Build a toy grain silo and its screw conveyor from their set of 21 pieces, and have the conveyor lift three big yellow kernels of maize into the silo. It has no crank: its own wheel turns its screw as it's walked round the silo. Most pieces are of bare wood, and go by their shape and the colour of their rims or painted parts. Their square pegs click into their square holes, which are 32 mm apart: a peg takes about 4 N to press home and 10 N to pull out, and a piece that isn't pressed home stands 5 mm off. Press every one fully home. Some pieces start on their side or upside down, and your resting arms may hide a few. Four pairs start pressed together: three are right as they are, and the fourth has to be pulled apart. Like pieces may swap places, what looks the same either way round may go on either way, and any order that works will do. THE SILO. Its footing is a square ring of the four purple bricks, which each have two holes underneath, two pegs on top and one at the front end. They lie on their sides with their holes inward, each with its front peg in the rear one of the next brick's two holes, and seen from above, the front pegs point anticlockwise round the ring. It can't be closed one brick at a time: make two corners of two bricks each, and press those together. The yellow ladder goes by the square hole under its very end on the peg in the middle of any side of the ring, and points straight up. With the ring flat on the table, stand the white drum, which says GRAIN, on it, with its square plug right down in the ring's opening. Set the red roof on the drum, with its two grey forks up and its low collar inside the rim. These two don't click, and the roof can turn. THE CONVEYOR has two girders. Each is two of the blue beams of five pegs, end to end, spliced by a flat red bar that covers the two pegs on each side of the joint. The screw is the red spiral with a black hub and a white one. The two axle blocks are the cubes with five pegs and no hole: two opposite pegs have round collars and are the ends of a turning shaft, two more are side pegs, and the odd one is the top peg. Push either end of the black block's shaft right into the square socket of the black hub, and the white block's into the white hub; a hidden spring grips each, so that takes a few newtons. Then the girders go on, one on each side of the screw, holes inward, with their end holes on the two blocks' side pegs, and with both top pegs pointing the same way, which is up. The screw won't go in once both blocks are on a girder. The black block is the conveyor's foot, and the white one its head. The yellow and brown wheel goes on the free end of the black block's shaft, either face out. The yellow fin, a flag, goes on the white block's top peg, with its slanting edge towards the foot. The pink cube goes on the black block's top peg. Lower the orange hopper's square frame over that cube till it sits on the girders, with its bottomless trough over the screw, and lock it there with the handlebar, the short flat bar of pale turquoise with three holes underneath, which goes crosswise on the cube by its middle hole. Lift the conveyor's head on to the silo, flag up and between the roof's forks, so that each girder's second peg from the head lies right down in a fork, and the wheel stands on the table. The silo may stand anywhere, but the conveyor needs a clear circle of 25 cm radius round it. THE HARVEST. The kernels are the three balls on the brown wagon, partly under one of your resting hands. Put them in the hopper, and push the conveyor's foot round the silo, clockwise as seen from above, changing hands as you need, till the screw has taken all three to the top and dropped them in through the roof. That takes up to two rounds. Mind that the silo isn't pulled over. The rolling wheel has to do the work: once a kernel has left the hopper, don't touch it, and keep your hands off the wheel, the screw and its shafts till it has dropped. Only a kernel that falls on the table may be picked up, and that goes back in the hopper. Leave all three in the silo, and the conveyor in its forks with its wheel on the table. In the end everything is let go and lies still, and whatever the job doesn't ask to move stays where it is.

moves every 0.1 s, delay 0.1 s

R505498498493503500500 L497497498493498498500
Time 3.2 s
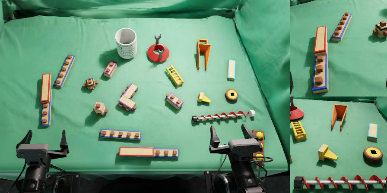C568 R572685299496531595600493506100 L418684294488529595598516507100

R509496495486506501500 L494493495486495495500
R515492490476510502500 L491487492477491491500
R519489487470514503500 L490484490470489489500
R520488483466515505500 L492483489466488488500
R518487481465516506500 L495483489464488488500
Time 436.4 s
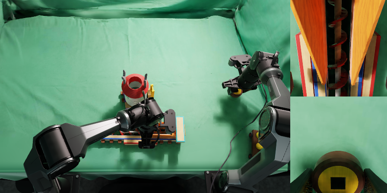C568 R595706337502600501599497516051 L505703297503600503501503400099

hold
hold
L499507500506500501500
L498514500512501502500
L499518500510500501500
L502516503506499499500
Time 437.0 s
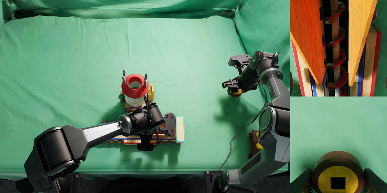C568 R595706337502600501599497516051 L503706296498599511497511401099

L502511505501498498500
L502508506498498498500
L500509504493498499500
L501510503490499499500
L501513501492499499500
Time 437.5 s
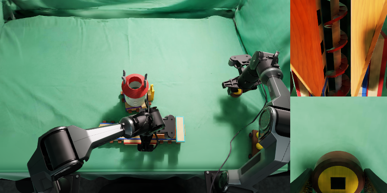C568 R595706337502600501599497516051 L504709297499600509497509400099

L501517499495499499500
L501513499497498499500
L500508500
L500505500
L500504501
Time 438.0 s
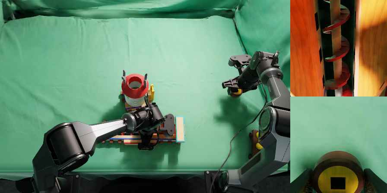C568 R595706337502600501599497516051 L504713297498600504498504400099

L500503501
L500503501
L500503500
L499502500
hold
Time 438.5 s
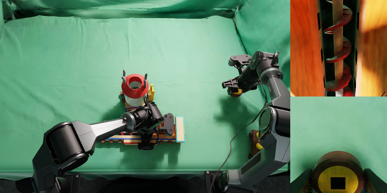C568 R595706337502600501599497516051 L504714297499600503499503400099

hold
hold
L500500500501500500495
L500500500501500500495
L500499500500500500493
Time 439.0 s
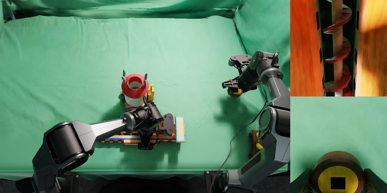C568 R595706337502600501599497516051 L504714297500600503499503400096

L500499500500501500493
L500499500500501500495
L500499500500500500495
L500499499500500500506
hold
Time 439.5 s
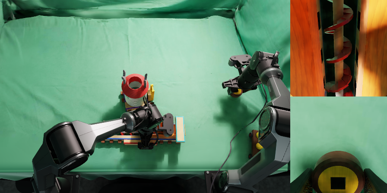C568 R595706337502600501599497516051 L504714297500600503499503400095

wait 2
R498498505506498495490 L500487500
R495496510512497489490 L499475499
R485491518521493485490 L484462495500501498500
R477487525529490483490 L469451491500502496500
R463481526534485487490 L457445488501503491500
R453476525536482491490 L449445487502503488500
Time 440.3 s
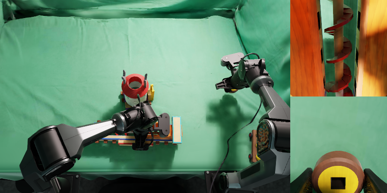C568 R588701344518593531594474523051 L496702294503600503497503400095

R438474518535478498490 L450442490505504483500
R428473511534475503490 L454439493508504480500
R422475498529472509490 L461435498513506475500
R419477488525471512490 L464432501517508473500
R420480476520470514490 L467464506512512480500
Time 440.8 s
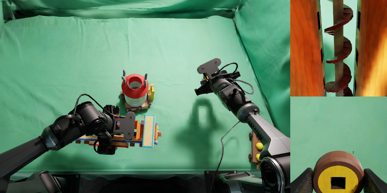C568 R563691348499572569586465538051 L477680290527596512493514401095

R422483467516471516490 L469495510507515488500
R426486457511471518490 L479528510496514497500
R427489449508469518490 L489542510490511502500
R432493439504468518490 L499539511488506503500
R438494434502469517490 L503533511489503503500
